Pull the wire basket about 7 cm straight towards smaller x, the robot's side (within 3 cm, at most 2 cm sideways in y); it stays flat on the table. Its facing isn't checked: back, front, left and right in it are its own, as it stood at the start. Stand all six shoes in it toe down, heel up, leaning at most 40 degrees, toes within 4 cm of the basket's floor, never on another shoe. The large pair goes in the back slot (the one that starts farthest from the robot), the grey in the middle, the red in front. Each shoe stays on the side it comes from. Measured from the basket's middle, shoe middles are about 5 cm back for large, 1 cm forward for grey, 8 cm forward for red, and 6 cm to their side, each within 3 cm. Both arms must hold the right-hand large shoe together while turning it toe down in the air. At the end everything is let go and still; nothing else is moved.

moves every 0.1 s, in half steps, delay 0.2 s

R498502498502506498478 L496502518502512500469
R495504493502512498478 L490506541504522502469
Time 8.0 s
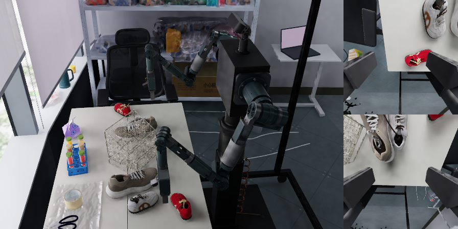C534 R467785726503600498487502599080e527768743 L490787519503600500489501599080e552770522

R493508489502518496492 L483510565506536505488
R491512487504524496500 L479512582508548505500
R490518483505530494500 L478514590510554505500
R490522481507534493500 L478514594510556505500
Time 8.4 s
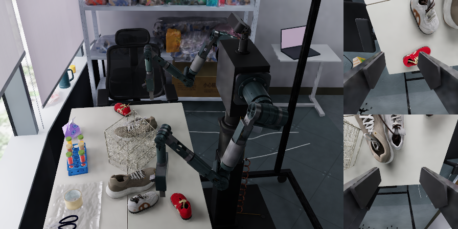C534 R466787725506600501501498600060e526768740 L487789530502600502516498599051e552770523

R490522479507536493500 L478514596508556505500e485498525
R490522477507538493500 L476512596508556505500e481496526
R488520477509538493500 L477512598510554505500
R488518477509538493500 L478512596509554507500
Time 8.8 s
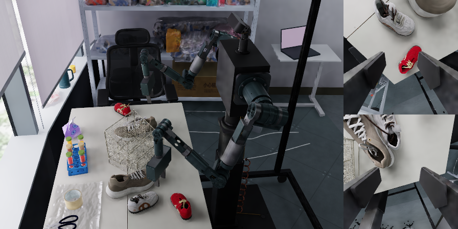C534 R465791722512599505528492596060e524767732 L483793550501600508556493583050e550769526

R490520477509538493500 L478512596509556507500
R491524475509538493500 L478512596507556507500
R493524475509538493500 L478512596507554507500
R493524475509538493500 L480510596509554507500
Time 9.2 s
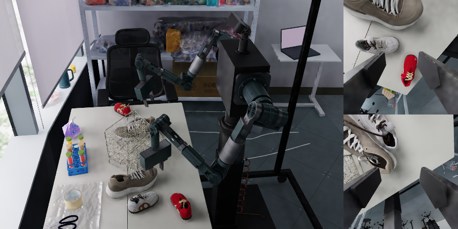C534 R463796717520598509554482582060e522765724 L478796570501599513585492552050e545767529

R492520477509538493500 L480510596509556509500
R493514475509540493500 L480510596507556509500
R495514475509540493500 L480508596507554507500
R495518475509538491500 L478508596509554509500e452462521
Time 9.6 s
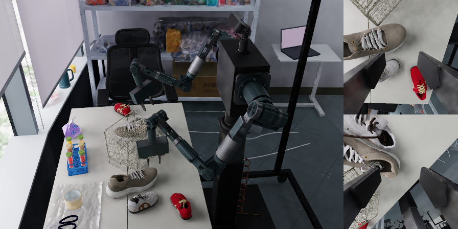C534 R462800714527596509572474564060e520762717 L475799587502598518598495517050e539763532

R496520477509534491500 L480508596509556509500e452458521
R498518480509530493500e485484488 L480510594507556509500
R498514484507526495500e488488497 L480508592507550509500
R497512488507522495500 L483506587507546509500
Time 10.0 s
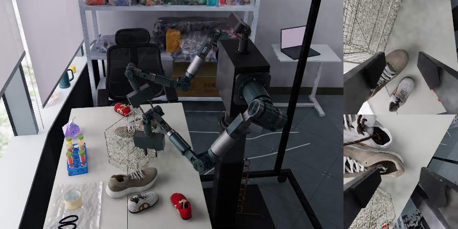C534 R461804709536593508586464537060e517758710 L470803609506597523595502469050e529755538

R497508490504514496500 L487500565505534507500e469462531
R499506490502510498500 L491498545504524504500e474466519
R499504494500506498500 L493496523502512502500
Re497500508 L497496512
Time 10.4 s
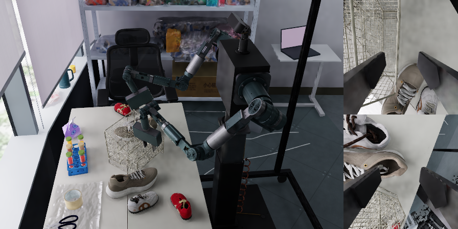C534 R461805707539592507589460524060e515756710 L468805622508597525583508445050e524749545

Re499502508 L499496506
L499496506
L499494506
L499494506
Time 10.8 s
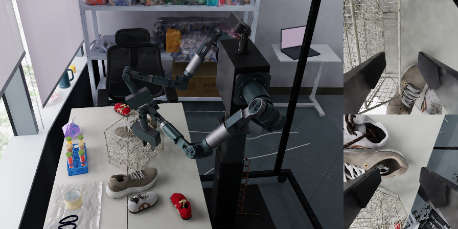C534 R461806707540592507589460524060e515756710 L468805623508597525582507443050e522747546

L500496504
hold
hold
hold
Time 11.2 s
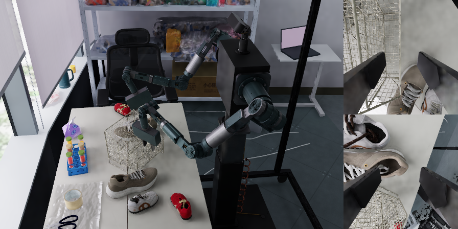C534 R461806707540592507588460524060e515756710 L468805623508597525582508444050e522748546

R510516499500502498500 L501518506
R520530498501502494500 L503534512
R526540499501502494500 L505542513
R526544501 L505546513
R524544503 L507542513
R522542502e518520516 L507536513500500502500
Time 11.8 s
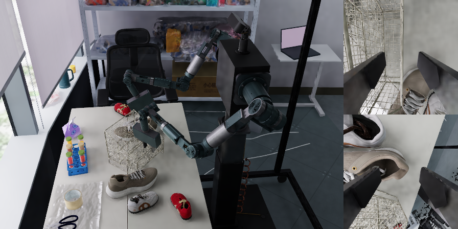C534 R464812707542590507588458523060e517758710 L468811626508596525582508444050e523748548

R518536502e514516518 L503518506
R515532506 L502506500
R510518501
R504506500
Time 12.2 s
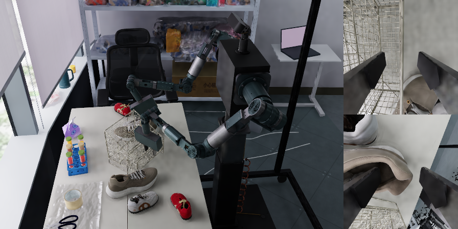C534 R468820707542590506588457523060e521762712 L469817628507597525582509444050e525750549

hold
hold
R500500500500500498460 L500500500500500500460
R500500500500500498460 L500500500500500500460
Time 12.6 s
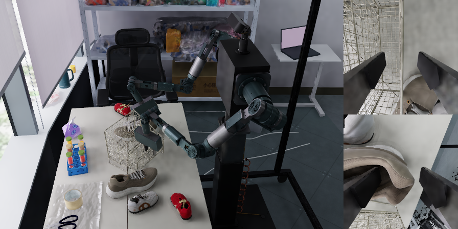C534 R469822707543590506587457523060e522763712 L469817628507597525582509444050e525750549

R500500500500500500462 L500500500502500500470
R500500500500500500476 L502500500500500500485
R500500500500500500482
R500500500500500500482
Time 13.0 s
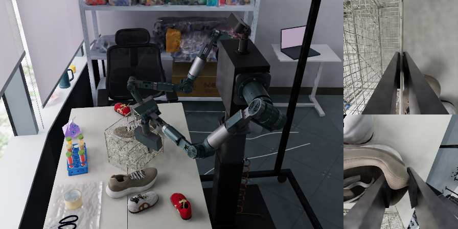C534 R469821707543590506587457523019e522763712 L469817628507596525582509444003e525750549

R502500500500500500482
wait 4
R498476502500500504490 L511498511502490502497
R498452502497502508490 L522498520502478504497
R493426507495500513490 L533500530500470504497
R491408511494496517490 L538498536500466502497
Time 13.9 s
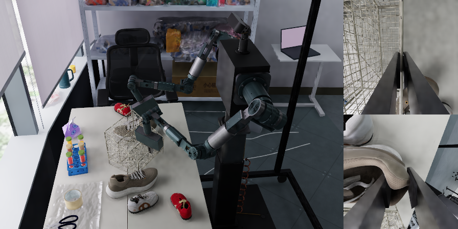C534 R469817707541591505589459522019e523763713 L471817629503597526587510452003e528753549

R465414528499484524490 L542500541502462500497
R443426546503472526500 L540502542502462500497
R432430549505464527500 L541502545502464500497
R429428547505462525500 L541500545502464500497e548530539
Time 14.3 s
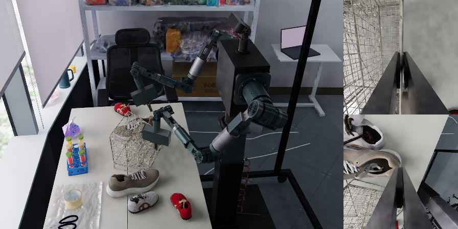C534 R463799713525597507591474534000e522763716 L478817637494597525597511478004e534760552

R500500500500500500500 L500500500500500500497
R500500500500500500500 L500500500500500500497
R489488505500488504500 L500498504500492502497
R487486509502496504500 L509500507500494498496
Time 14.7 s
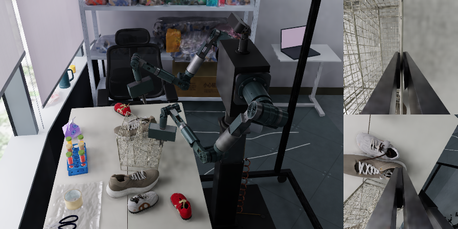C534 R457793716517598511588480544000e518762721 L482817641492596525599511489004e539763556

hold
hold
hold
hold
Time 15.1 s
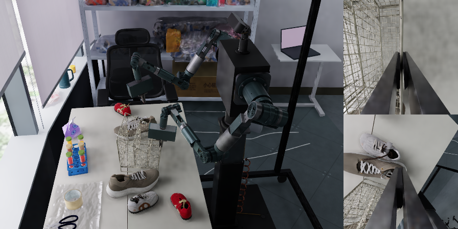C534 R455791718514598512586482547000e518761721 L482817641491597524599511493004e540763556

R509514489499510494540 L515502510500496500497
R517526476499518486540 L530502519502490500497
R520540466500526478540 L534502522502490498497
R522548462501530474518 L530502519501490494497
R524552462501530474506 L517500512500494496497
R526552463501528474500 L504500504
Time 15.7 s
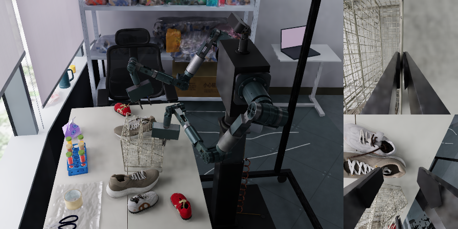C534 R459798712528596509590471533055e517760717 L487817644490596524599511498004e543765558

R528554479500516482500
R529556495501504488500
R528554503503500494500
R526548503
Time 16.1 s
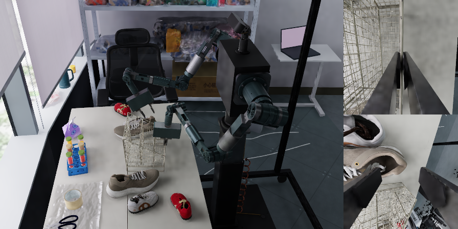C534 R464809707543590504588457518058e516758712 L488817646490597524600510500003e544765559

R524544503
R522540502e520520516
R512522501e508512515
R504506504
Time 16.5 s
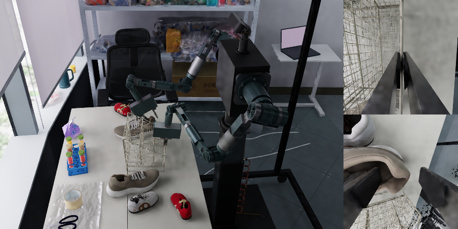C534 R469819707545589505588455518058e520761712 L488817646490597524600510500003e544765559

hold
hold
R500500500500500500460
R500500500500500500460
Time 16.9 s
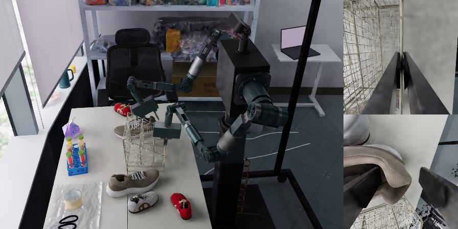C534 R470821708545589505587455518058e522763714 L488817646490597524600510500003e544765559

R500500500500500500463
R500500500500500500478
R500500500500498500483
R500500500500500500483
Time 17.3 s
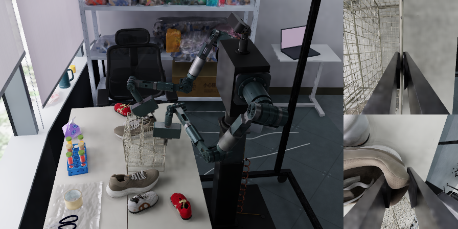C534 R470821708545589505588455517019e522763714 L488817646490597524600510500003e544765559

R500500500498500500483
hold
hold
hold
hold
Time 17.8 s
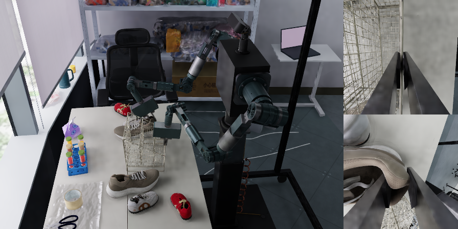C534 R470821708545589505587455518019e522763714 L488817646490597524600510500003e544765559

R500476498500500504490 L500500500500500500540
R500454496497502508490 L500500500500500500540
R494430497495500513490 L500500500500500498540
R492412499494498517490 L500500500500500498537
R466418515493486525490 L502500498500498500525
R441430528493472529490 L500500500500500500506
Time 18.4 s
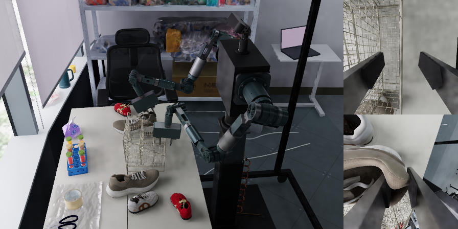C534 R470807707537593502591463519019e523764715 L489817646491597524600509500073e544765559

R432432537497466530490
R429434539497464528490
R434430537497462526490
R440426536497460524490
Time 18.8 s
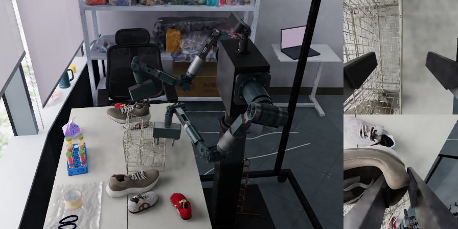C534 R458795713519598504590481540019e519762720 L489817646491597524600509500079e544765559

R445424528498454522490
R446422520498450520490
R451428509500444516490
R456434501504440515490 Le508504505
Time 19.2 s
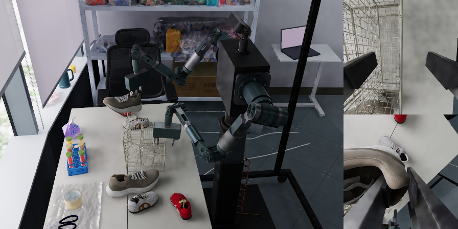C534 R445778719499600503569498572019e511757730 L489817646491597524600509500079e544765559

R461444488507436511490 Le508504505
R464452478511434509490
R469460469513434509490 L503478492
R472464461515434508490 L505456487
